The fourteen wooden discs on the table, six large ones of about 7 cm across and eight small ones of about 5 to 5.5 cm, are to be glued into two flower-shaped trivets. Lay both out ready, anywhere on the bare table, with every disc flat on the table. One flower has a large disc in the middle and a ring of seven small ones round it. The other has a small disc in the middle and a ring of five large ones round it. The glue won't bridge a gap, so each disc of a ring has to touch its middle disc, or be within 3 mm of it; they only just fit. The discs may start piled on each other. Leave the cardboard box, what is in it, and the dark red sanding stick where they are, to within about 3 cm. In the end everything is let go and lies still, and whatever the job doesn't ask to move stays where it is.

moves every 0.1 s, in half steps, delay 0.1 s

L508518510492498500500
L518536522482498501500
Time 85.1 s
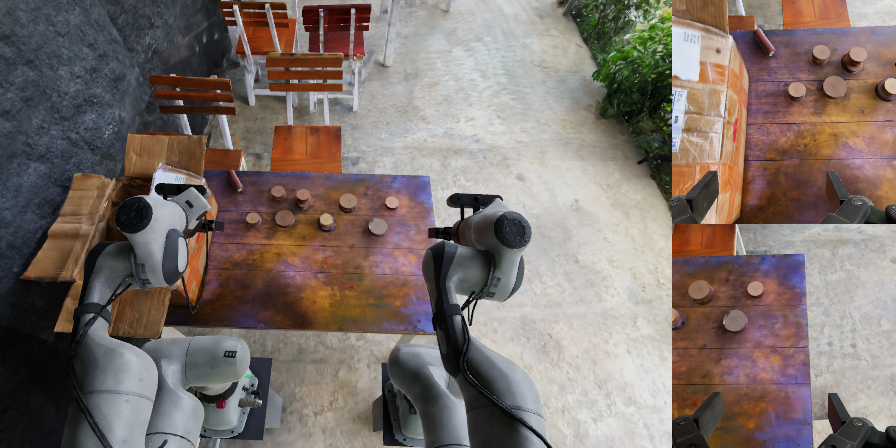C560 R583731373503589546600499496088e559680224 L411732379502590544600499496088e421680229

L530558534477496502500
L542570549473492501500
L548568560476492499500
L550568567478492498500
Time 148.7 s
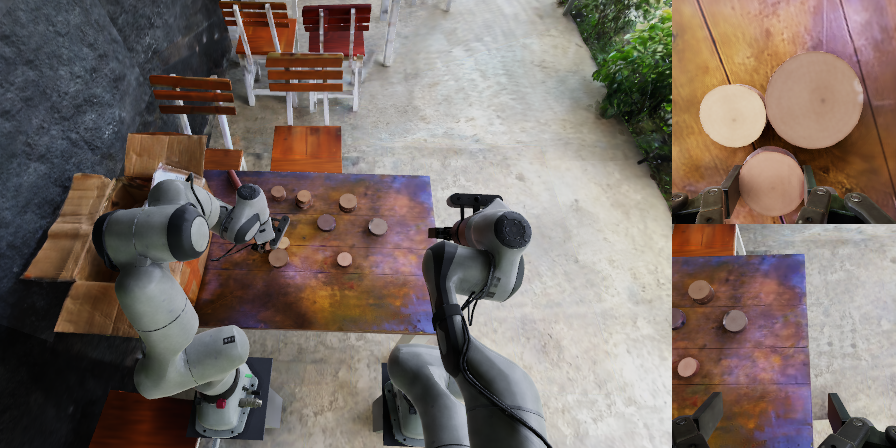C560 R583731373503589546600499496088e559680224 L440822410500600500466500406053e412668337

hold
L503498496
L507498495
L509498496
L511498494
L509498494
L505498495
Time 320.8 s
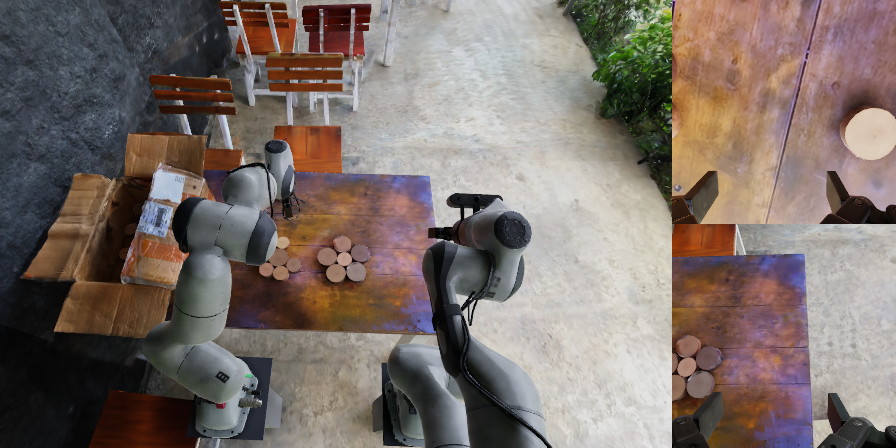C560 R583731373503589546600499496087e559680224 L457812447500600503478497598088e444680347

L488534593494496499500
L489534588494496499500
L491534578492496499500
L494536566492496499500
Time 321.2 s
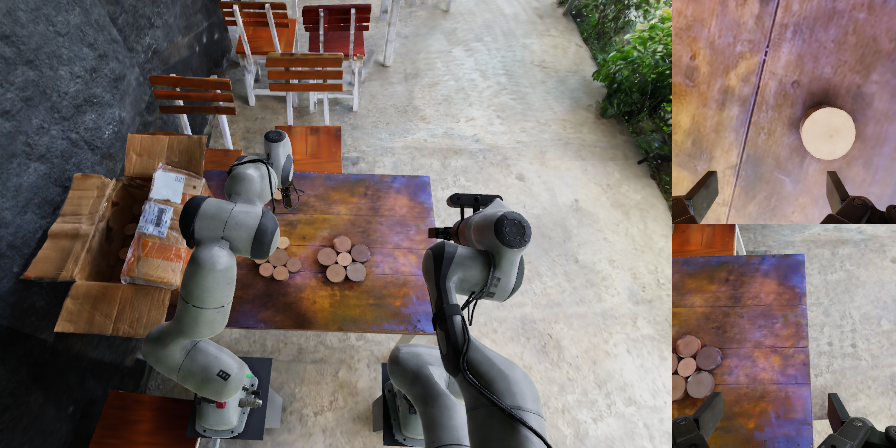C560 R583731373503589546600499496087e559680224 L456812459499600503476497597088e444688353

L495534556492496499500
L495534546494496499500
L497532538494496499500
L496532532494496499500
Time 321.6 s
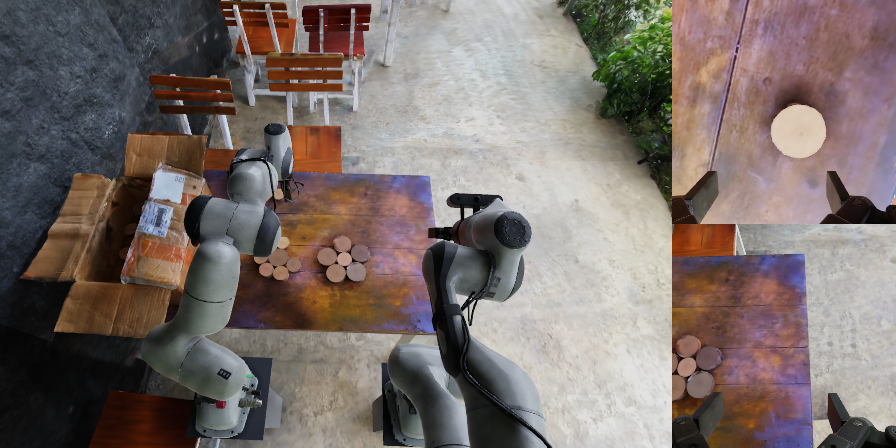C560 R583731373503589546600499496087e559680224 L455813465499600503476497597088e444693357

L496530530494496499500
L494530529494494497500
L495532528494494497500
L494532521492494499500
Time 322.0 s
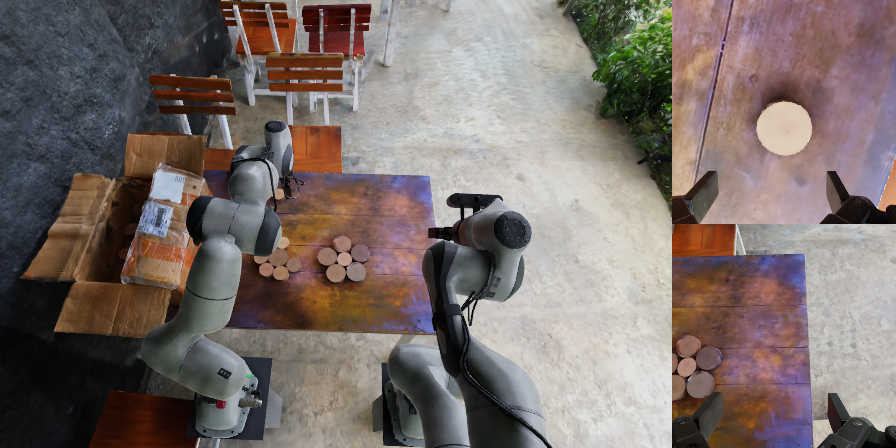C560 R583731373503589546600499496087e559680224 L455813468499600503476497597088e444696359

L495532515492496499500
L498532510492496499500
L499532508494496499500
L499530506494496499500
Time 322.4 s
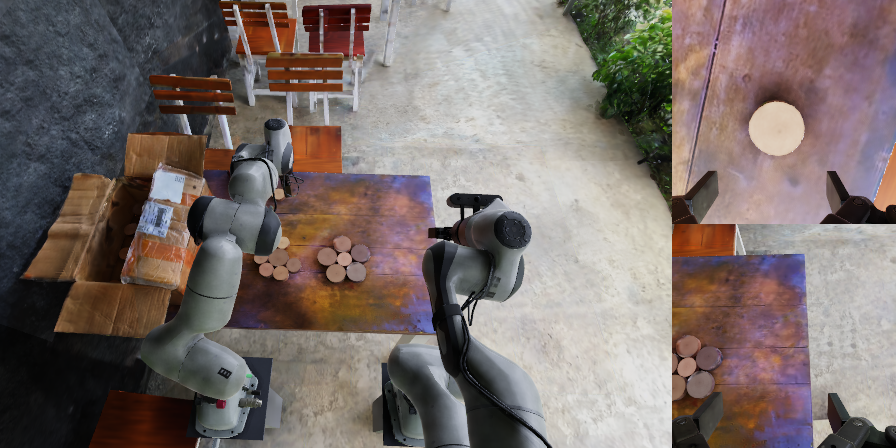C560 R583731373503589546600499496087e559680224 L455813469499600503475497597088e443698360

L497530506494496499500
L499526508496496497500
L500518512
L504506513
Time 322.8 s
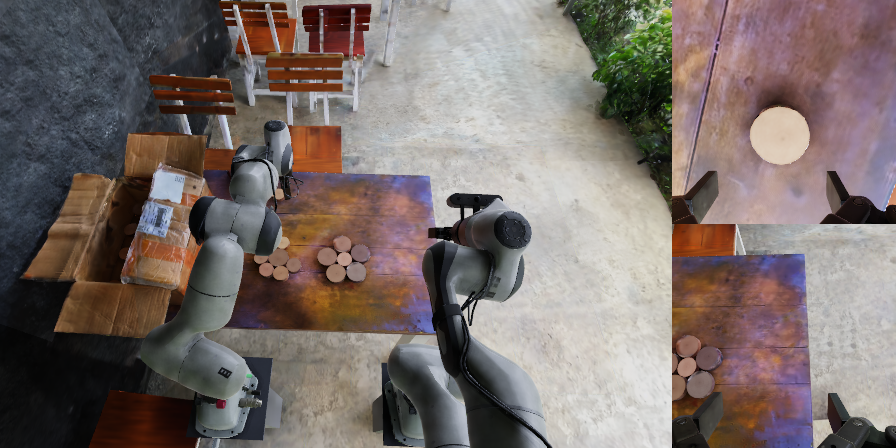C560 R583731373503589546600499496087e559680224 L454817469499600500474500597088e443700361

L506494509
L507490503
L506490499
L503494496
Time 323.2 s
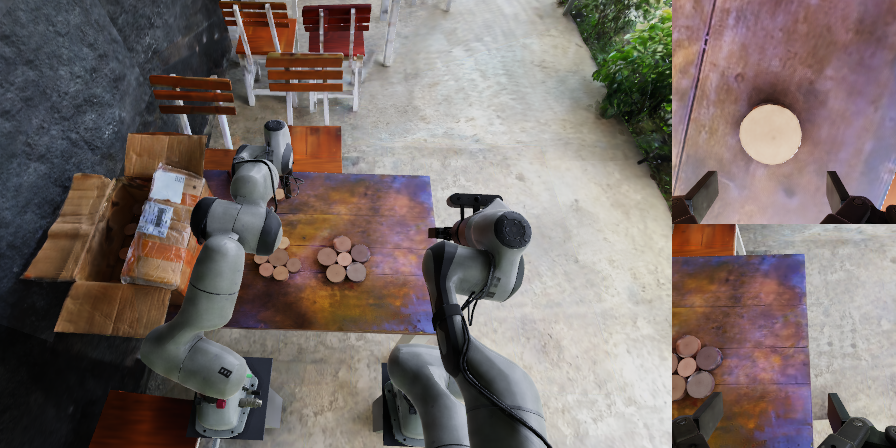C560 R583731373503589546600499496087e559680224 L454817471500600501474499596088e443702362

L499496494
L497498493
L497496493
L497496493
L499496494
L500496492
L500496492
L500496492
L499498494
L499498496
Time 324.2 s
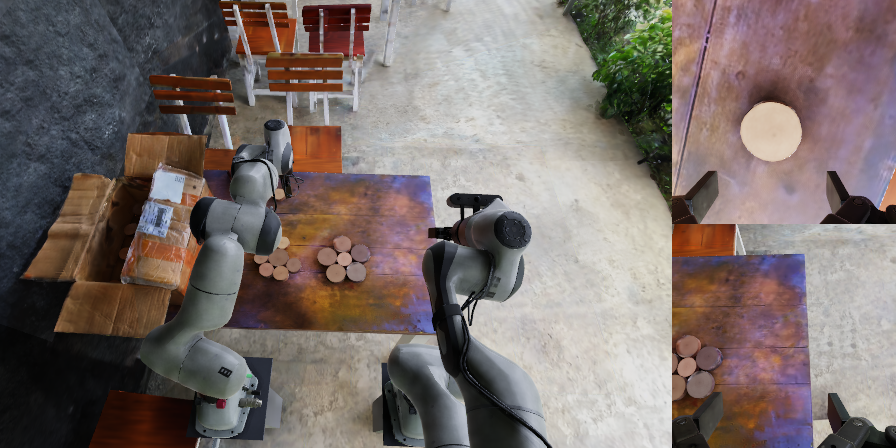C560 R583731373503589546600499496087e559680224 L454817470501600500473500596088e443702362

hold
hold
hold
hold
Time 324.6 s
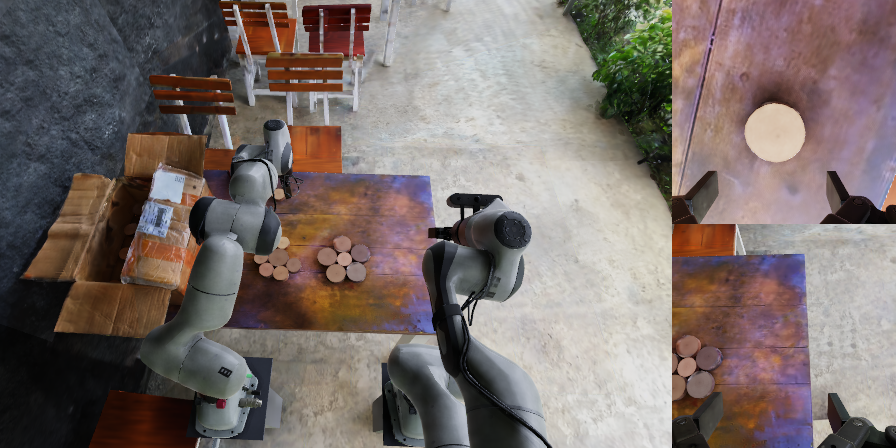C560 R583731373503589546600499496087e559680224 L454817470501600500473500596088e443701362

hold
L486508499
L474514497
L470516496
L468518498
L472516499
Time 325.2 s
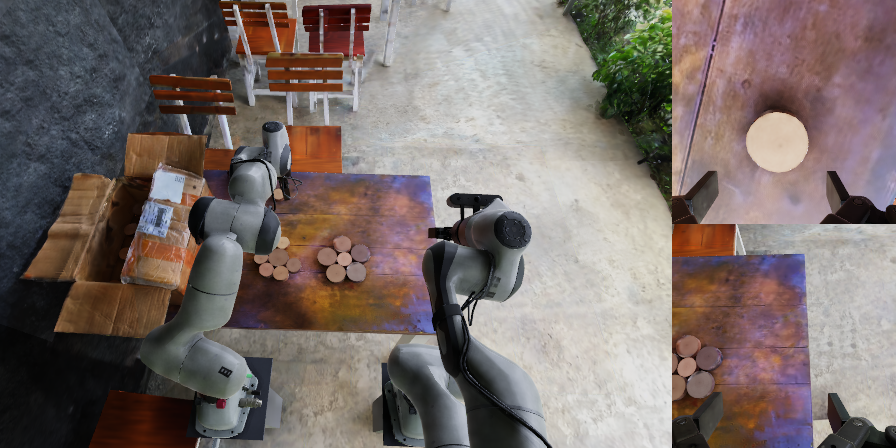C560 R583731373503589546600499496087e559680224 L452818469500600499472501596088e442701362

L476514499
L480514500
L485510503
L487510504
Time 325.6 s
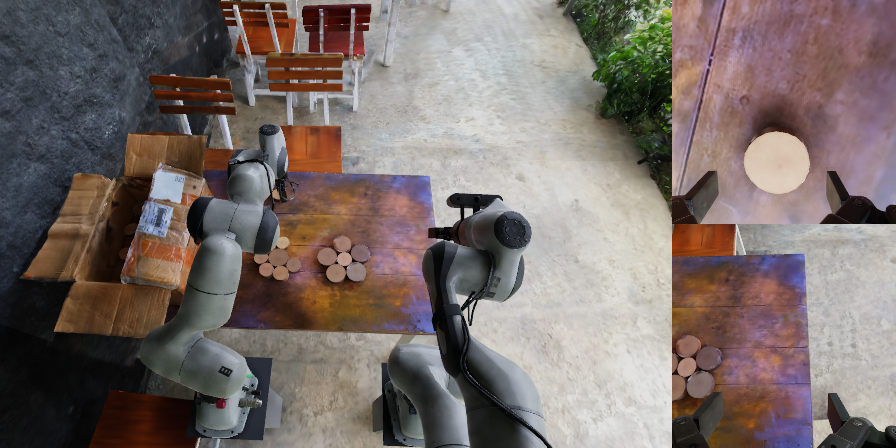C560 R583731373503589546600499496087e559680224 L449821468500600499472501596088e441701362

L487512504
L487514504
L489512506
L493508507
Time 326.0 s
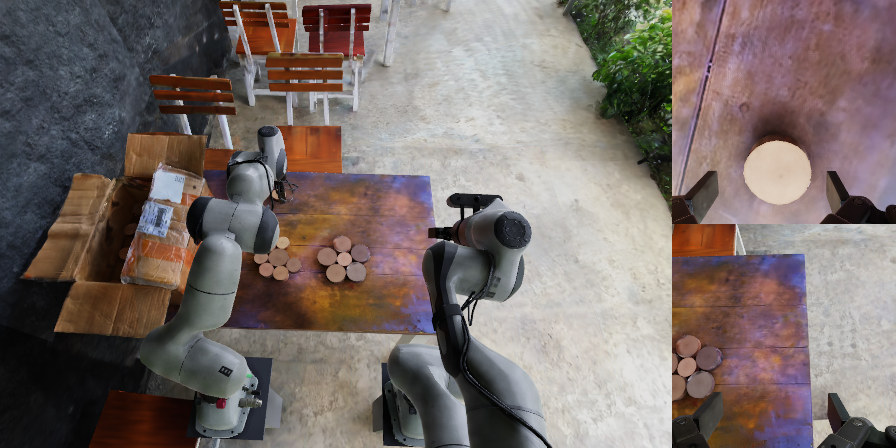C560 R583731373503589546600499496087e559680224 L448822467500600499472501596088e441701362

L494506509
L496504509
L496504509
L496504509
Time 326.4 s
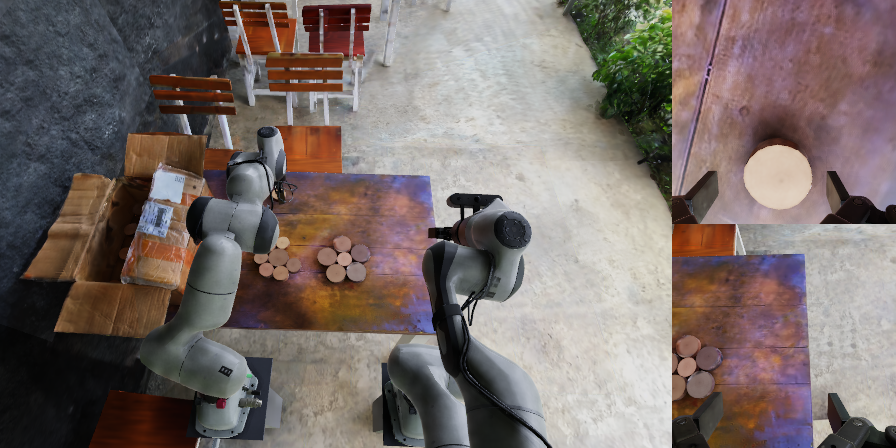C560 R583731373503589546600499496087e559680224 L447822467500600499472501596088e441701362

L499504508
L499504506
L503504505
L504504503
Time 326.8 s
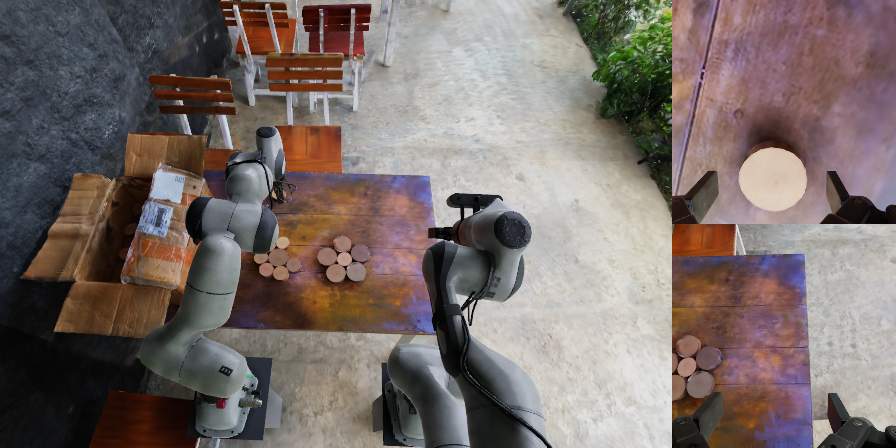C560 R583731373503589546600499496087e559680224 L447822468500600500474500596088e441701362

L504504503
L502504502
L500504502
L500504502
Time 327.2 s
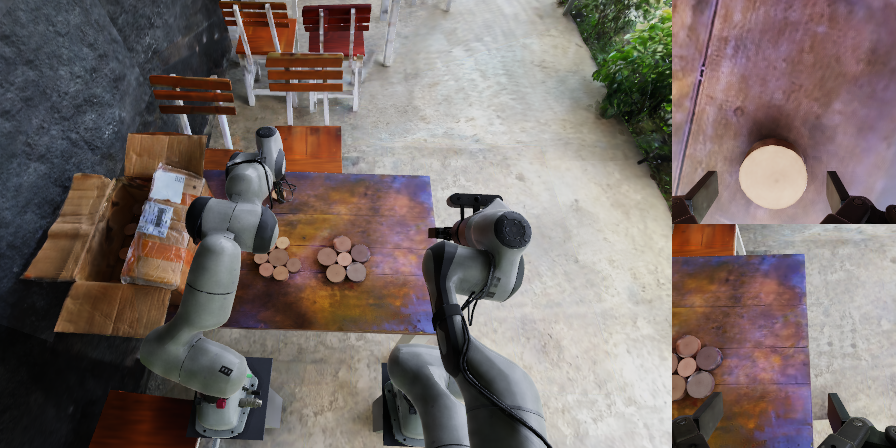C560 R583731373503589546600499496087e559680224 L447822468500600500474500596088e441701362

L500504502
L500504502
hold
hold
hold
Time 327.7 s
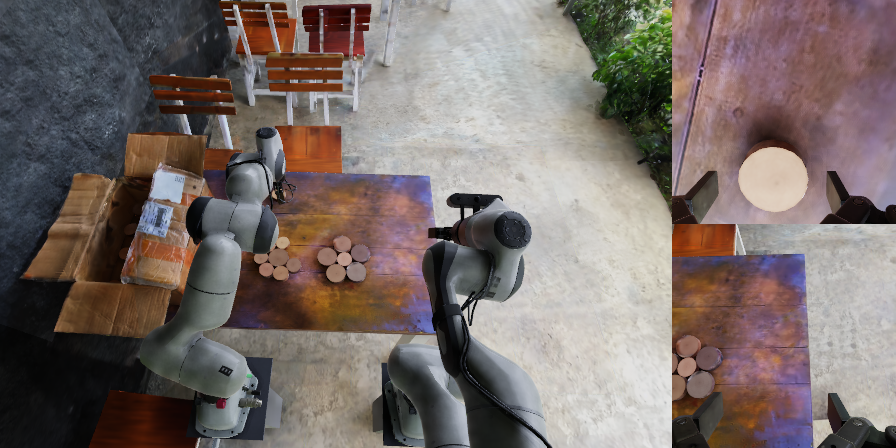C560 R583731373503589546600499496087e559680224 L447823468500600500474500596088e441701362

hold
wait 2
L500498502500500500460
L500498502500500500460
L500498502500500500460
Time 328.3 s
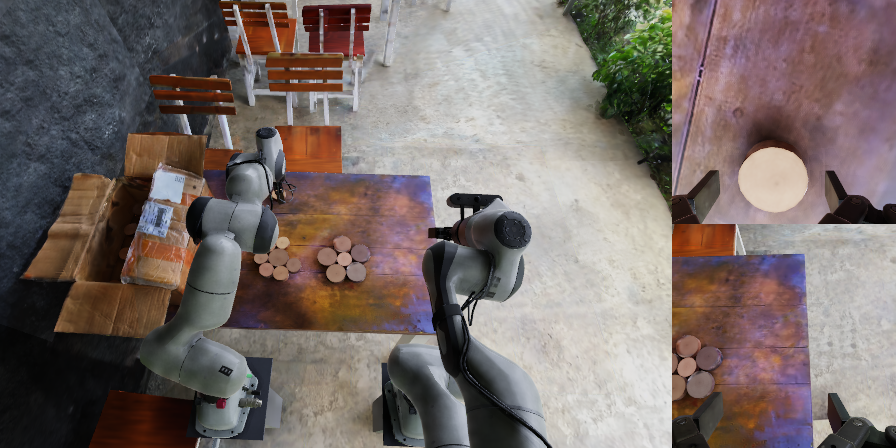C560 R583731373503589546600499496087e559680224 L447823468500600500474500596079e441701362

L500498502500500500460
L500498502500500500460
L500496500498500502460
L498496500498500502460
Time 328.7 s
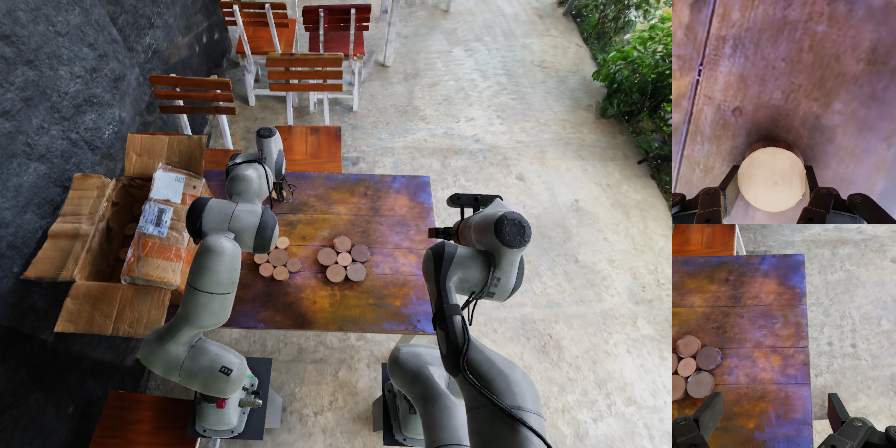C560 R583731373503589546600499496087e559680224 L447823468500600501474500596055e441701362

L498496500498500502460
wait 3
L499500496
L499486496
L498474498
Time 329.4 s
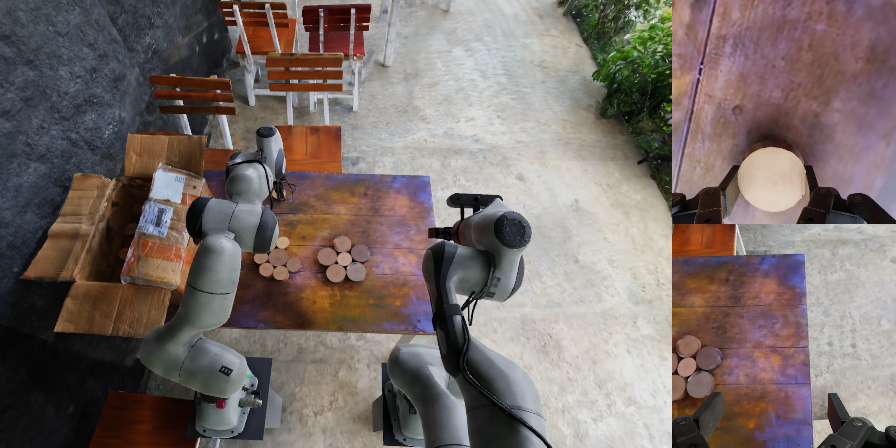C560 R583731373503589546600499496087e559680224 L447822468501600500474500596055e441701362

L503458484500498502490
L506446469500496502490
L518450436500492502490
L526456407500490502490
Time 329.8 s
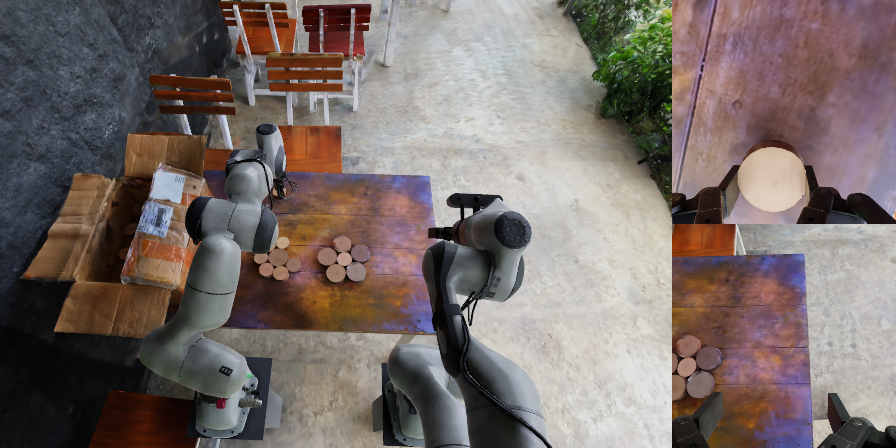C560 R583731373503589546600499496087e559680224 L448819469501600501474500597055e441700361

L532466384498488502490
L532474374500488502490
L531478369502486502490
L529480369502486502490
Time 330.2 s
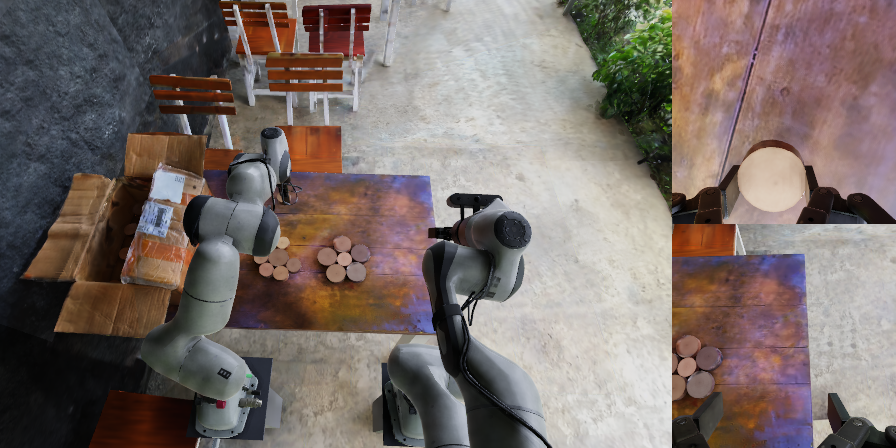C560 R583731373503589546600499496087e559680224 L454816458501600499471501596055e444692356

L519480392502488502490
L518480394502488502490
L520478394504488501490
L524480386504488501490
